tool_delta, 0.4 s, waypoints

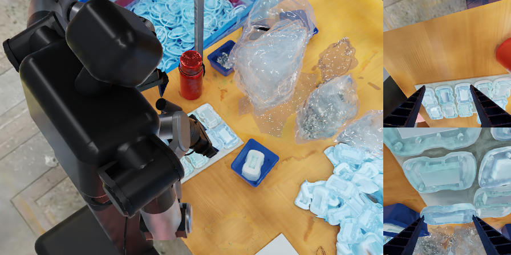R 61 1412 671, 41 89 20, -45 1 89, 86. L -139 1364 801, 5 99 -9, 90 0 43, 79. Camera 1464, 0 89 45, 100 0 0

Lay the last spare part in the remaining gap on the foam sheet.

R505497500501501502489 L500500500500500500501
